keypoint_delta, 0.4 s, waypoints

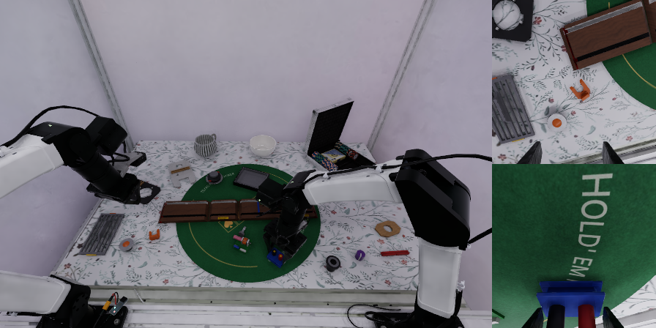R 88 627 337, -18 97 -19, 75 1 -66, 48. L -317 474 415, 10 96 25, 96 -3 -29, 48. Camera 655, 0 65 76, 100 0 0

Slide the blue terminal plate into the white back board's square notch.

R500498500517501487482501518 L501501501504500498495500501
